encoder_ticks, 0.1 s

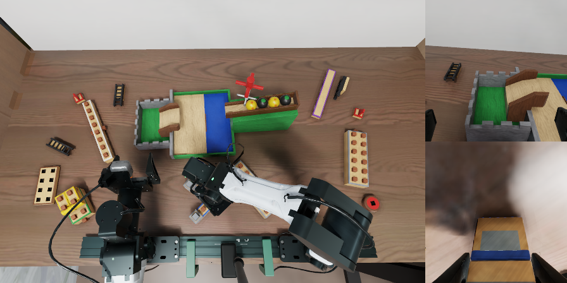R joints 60 108 63 -41 -15 107, 134 61 30, -18 19 -97, -73 -68 0, 44. L joints 3 0 1 -8 1 -3, 240 263 183, 99 5 -14, 6 -100 6, 91. Camera 60 37 806, 34 2 -94, 0 -100 -2
2734,3273,2762,1585,1882,3261,44,2084,2053,2055,1954,2064,2019,91

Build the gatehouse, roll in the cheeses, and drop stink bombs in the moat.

2734,3273,2759,1583,1887,3262,44,2084,2053,2055,1954,2064,2019,91
